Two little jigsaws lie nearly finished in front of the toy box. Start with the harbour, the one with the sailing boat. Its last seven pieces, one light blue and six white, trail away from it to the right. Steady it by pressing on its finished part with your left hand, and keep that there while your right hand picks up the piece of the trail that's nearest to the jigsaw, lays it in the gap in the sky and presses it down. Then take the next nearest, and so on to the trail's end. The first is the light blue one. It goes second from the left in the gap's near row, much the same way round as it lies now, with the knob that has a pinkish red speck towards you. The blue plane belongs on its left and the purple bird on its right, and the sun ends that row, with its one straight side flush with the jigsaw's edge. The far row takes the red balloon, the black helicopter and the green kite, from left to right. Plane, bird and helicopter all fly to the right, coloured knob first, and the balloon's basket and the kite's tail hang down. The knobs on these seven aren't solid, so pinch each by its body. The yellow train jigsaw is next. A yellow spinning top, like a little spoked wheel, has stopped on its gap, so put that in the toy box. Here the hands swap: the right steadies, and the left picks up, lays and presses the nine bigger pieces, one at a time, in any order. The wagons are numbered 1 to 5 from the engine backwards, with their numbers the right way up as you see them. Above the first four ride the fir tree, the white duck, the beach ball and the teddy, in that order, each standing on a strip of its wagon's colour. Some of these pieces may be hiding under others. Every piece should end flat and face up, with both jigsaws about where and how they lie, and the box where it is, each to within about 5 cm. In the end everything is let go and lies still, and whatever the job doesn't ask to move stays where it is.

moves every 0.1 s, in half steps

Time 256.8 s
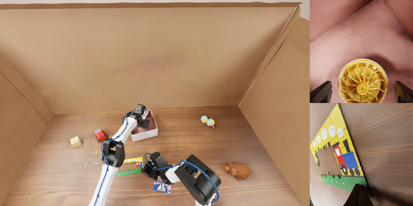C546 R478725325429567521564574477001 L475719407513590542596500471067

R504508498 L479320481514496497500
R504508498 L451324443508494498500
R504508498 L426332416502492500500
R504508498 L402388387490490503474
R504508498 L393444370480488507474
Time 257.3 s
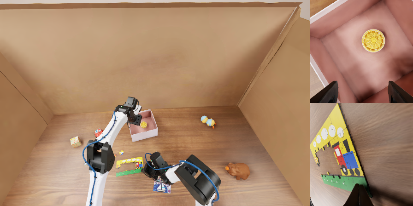C546 R478725325429567521564574477001 L465693395511590541597500475053

R504508498 L395502360470490508487
R504506498 L399530359465490510500
R504508498 L403546363466490508500
R504508498 L405550367468490506500
R504508498 L410562375468490506500
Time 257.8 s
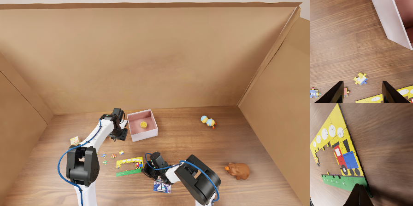C546 R478725325429567521564574477001 L442703364502599514599500487041

R504508498 L418574384470490504500
R504508498 L439578411476492503500
R504508498 L453574433482496501500
R504508498 L474552463492500502500
R504508498 L487542475
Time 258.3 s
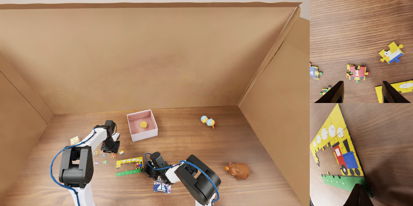C546 R478725325429567521564574477001 L432718350501600499600499494041

R504508498 L495528484
R504508498 L495520484
R504508498 L495514486
R504508498 L495512486
R504508498 L495512486
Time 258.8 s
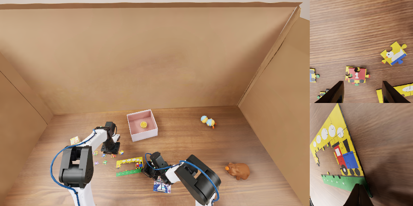C546 R478725325429567521564574477001 L431720349501600499600499493041

R504508498 L495510490
R504508498 L496504496
R504508498
R504508498
R504508498
R504508498
R504508498
R504508498
R504508498 L498506500500502500500
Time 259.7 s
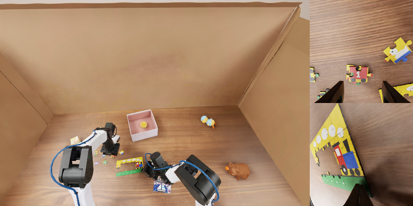C546 R478725325429567521564574477001 L431721348500600498600500492041

R504508498 L496512500500504500500
R504508498 L496516498500506500500
R504508498 L496518496498506500500
R504508498 L498520496498506500500
R504508498 L498518498
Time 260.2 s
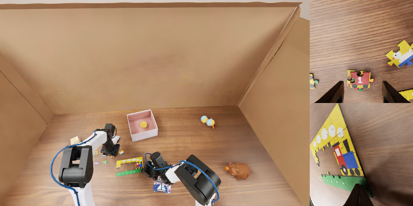C546 R478725325429567521564574477001 L430723348500600499599500489041

R504508498 L498514496
R504506498 L498512496
R504508498 L500510498
R504508498 L500510498
R504508498 L500512498
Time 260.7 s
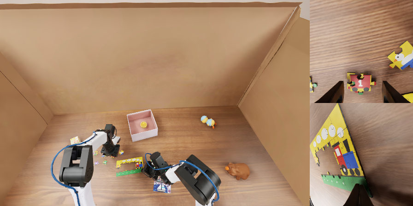C546 R478725325429567521564574477001 L430724348500600499599500488041

R504508498 L500510496
R504508498 L500508496
R504508498 L500506498
R504508498 L500506498
R504508498 L500506498
R504508498 L500504500
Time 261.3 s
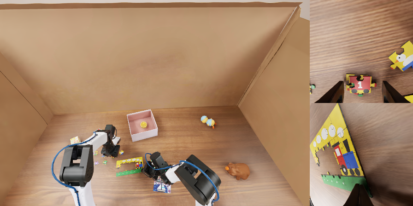C546 R478725325429567521564574477001 L430725347500600498599500488041

R504508498
R504508498
R504508498
R504506498
R504508498
R504508498
R504508498
R504508498 L500488502
R504508498 L500478502
R504508498 L500478504
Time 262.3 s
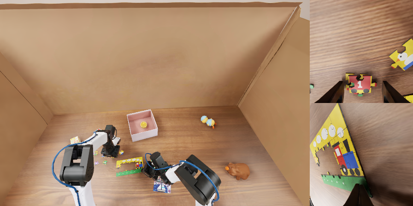C546 R478725325429567521564574477001 L430725347500600497599499488041

R504508498 L499480510
R504508498 L499484514
R504508498 L501490512
R504508498 L501492512
R504508498 L501494510
R504508498 L502494508
R504508498 L502494508
R504508498 L502496508
R504508498 L502496508
R504508498 L502496508
R504508498 L500498506
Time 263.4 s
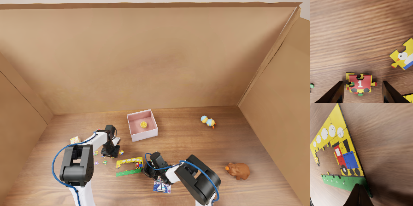C546 R478725325429567521564574477001 L430725347500600497599499488041

R504508498 L502498506
R504508498 L502498504
R504508498 L500498504
R504508498 L500498504
R504508498 L500498504
R504508498
R504508498 L502498504
R504508498
R504508498
R504508498
R504508498
R504508498
R504508498
R504508498 L500492500
R504508498 L502484500
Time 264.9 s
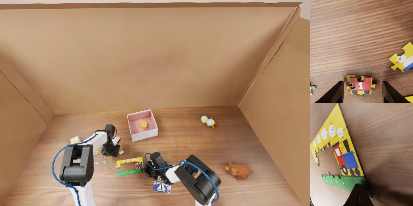C546 R478725325429567521564574477001 L430725348500600499599500488041

R504508498 L502484498
R504508498 L500488496
R504508498 L500496494
R504508498 L502500494
R504508498 L500502492
R504508498 L501504490
R504508498 L501504490
R504508498 L503506490
R504508498 L501506490
R504508498 L501506490
R504508498 L501508490
R504508498 L503508490
R504508498 L501508488
R504508498 L501508488
R504508498 L501508488
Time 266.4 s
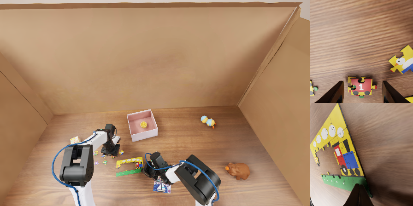C546 R478725325429567521564574477001 L430725348500600499599500488041

R504508498 L501506490
R504508498 L502504494
R504508498
R504508498
R504508498
R504508498
R504508498
R504508498
R504508498
R504508498
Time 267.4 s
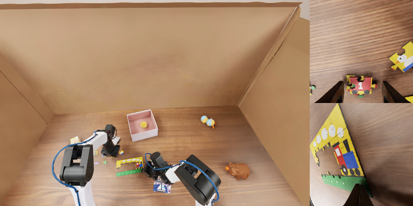C546 R478725325429567521564574477001 L430725347500600498599500488041

R504508498 L500500500500500500486
R504508498 L498500500500500500486
R504508498 L498500500500500500493
R504508498
R504508498
R504508498
R504508498 L500486504504502500500
R504508498 L499474510508500500500
R504508498 L510460505508498498500
R504508498 L518446501506494498500
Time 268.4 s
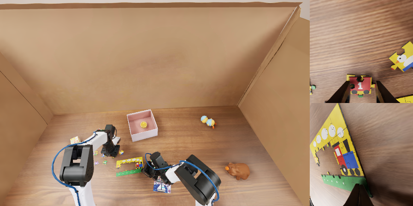C546 R478725325429567521564574478001 L430725348500600498599500488027

R504508498 L539440488506484496500
R504508498 L561440481506476496500
R504508498 L573446476504472494500
R504508498 L576458466500468492500
R504508498 L578468464498466492500
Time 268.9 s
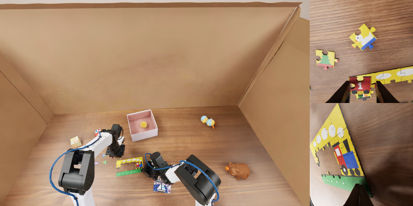C546 R478725325429567521564574478001 L442718343501600499600499498027

R504508498 L580472460498466492500
R504508498 L580476460498468492500
R504508498 L574478462498470492500
R504508498 L564480467498474494500
R504508498 L551480475498478494500
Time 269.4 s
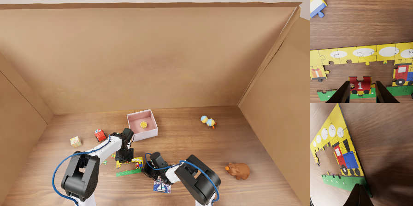C546 R478725325429567521564574478001 L457717335504600496599497512027

R504508498 L541482480498482496500
R504508498 L533484482500488496500
R504508498 L529486483500492496500
R504508498 L521490487500494498500
R504508498 L514494493502494498500
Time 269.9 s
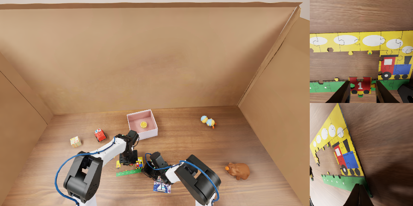C546 R478725325429567521564574478001 L462718332504600494599497516027

R504508498 L510498495
R504508498 L508498496504496500500
R504508498 L510498499
R504508498 L510500499
R504508498 L508498500
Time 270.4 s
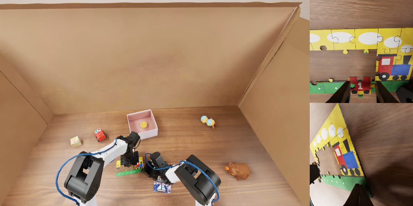C546 R478725325429567521564574478001 L463719331504600495598497517027

R504508498 L504498500
R504508498 L504496500
R504508498 L504496500
R504508498 L504494500
R504508498 L504494500
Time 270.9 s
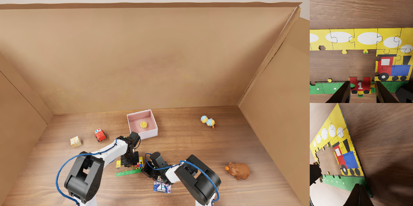C546 R478725325429567521564574478001 L464720331504600495598497518027

R504508498 L502494500
R504508498 L500494500
R504508498 L500494502
R504508498 L500494502
R504508498 L500496502
R504508498 L500496502
R504508498 L500496502
R504508498 L500496502
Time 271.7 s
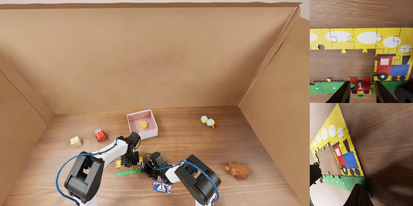C546 R478725325429567521564574478001 L464720331504600495598497518027

R504508498 L500496500
R504508498
R504508498
R504508498
R504508498
R504508498 L502508498502500504500
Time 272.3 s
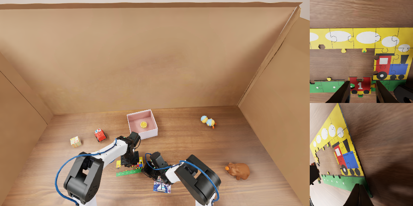C546 R478725325429567521564574478001 L464719331504600496598497518027

R504508498 L504514496
R504508498 L502512496
R504508498 L500514498500500504500
R504508498 L500516500502500506500
R504508498 L502520500
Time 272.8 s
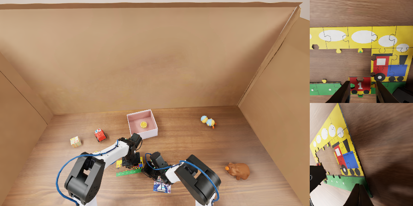C546 R478725325429567521564574478001 L465721331503600498598497517027

R504508498 L500522496
R504508498 L498522496498498506500
R504508498 L496522496498498506500
R504508498 L496522498498498506500
R504508498 L496522496496500506500
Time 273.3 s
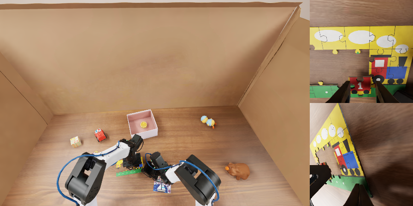C546 R478725325429567521564574478001 L466722331502600499598498517027

R504508498 L496522496496500506500
R504508498 L496522496496500504500
R504506498 L494522496496500504500
R504508498 L494520496496500504500
R504508498 L494520496496498504500
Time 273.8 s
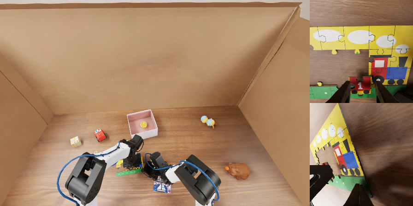C546 R478725325429567521564574478001 L466722331502600500599498517027

R504508498 L496518498496498504500
R504508498 L496516496496500504500
R504508498 L496510498
R504508498 L498504500
R504508498
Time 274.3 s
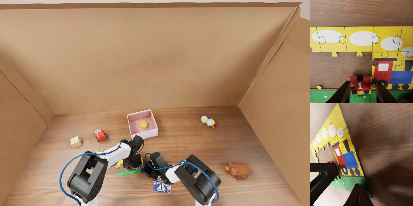C546 R478725325429567521564574478001 L465724330500600498598500518027

R504508498
R504508498
R504508498
R504508498
R504508498
R504508498 L500500500498500500507
R504508498 L500500500498500500507
R504508498
R504508498 L502496502
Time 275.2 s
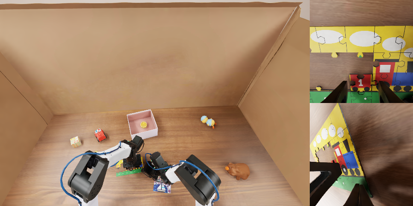C546 R478725325429567521564574478001 L465725330500600498598501518033

R504508498 L502490504502500498500
R504508498 L504484506504500498500
R504508498 L504484506
R504508498 L504484506
R504508498 L504484508
R504508498 L504484508
R504508498 L506484508506500496500
R504508498 L505484510506500496500
R504508498 L504486506
R504508498 L502492504
R504508498 L502496504
R504508498
R504508498
R504508498
R504508498
R504508498
R504508498
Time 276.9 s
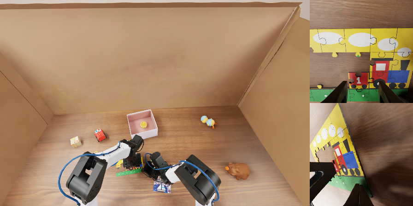C546 R478725325429567521564574478001 L466723331501600500598499518033

R504508498 L500500500500500500472
R504508498 L502500500500500500472
R504508498 L500500498500500500489
R504508498
R504508498
R504508498
R504508498 L496508496498498502500
R504508498 L492514494
R504508498 L492514492
R504508498 L493516490494498502500
R504508498 L493520488494500504500
R504508498 L493524488492500504500
R504508498 L491528485492500504500
R504508498 L491532483490500505500
R504508498 L489536481488498505500
